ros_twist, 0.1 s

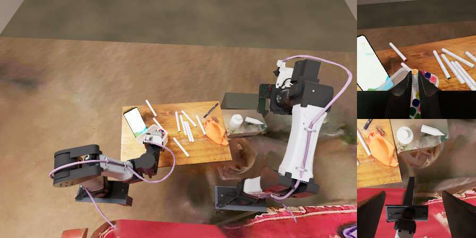R 276 -358 320, 49 0 -87, -1 -100 -1, 87. L 240 79 149, 100 -5 0, -5 -100 -5, 9. Camera -116 -26 954, 47 2 -88, 5 -100 1

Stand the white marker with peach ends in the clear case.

right_twist: {linear: {x: 0.021, y: 0.055, z: -0.025}, angular: {x: 0.00, y: 0.00, z: -0.03}}
right_gripper: {position: 0.087}
left_twist: {linear: {x: 0.000, y: 0.000, z: 0.000}, angular: {x: 0.00, y: 0.00, z: 0.00}}
left_gripper: {position: 0.023}
